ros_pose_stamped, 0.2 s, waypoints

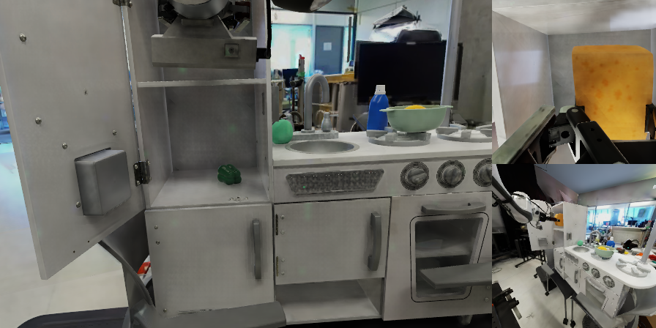R 814 266 327, 94 -29 -16, 30 95 5, 48. Camera 207 406 231, 92 -30 -24, -32 -95 -4
pose: {position: {x: 0.8136, y: 0.2657, z: 0.3271}, orientation: {x: 0.130, y: 0.750, z: -0.079, w: 0.643}}
gripper: {position: 0.0476}

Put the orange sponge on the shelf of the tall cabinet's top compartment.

pose: {position: {x: 0.8594, y: 0.2758, z: 0.3091}, orientation: {x: 0.090, y: 0.757, z: -0.073, w: 0.643}}
gripper: {position: 0.0089}
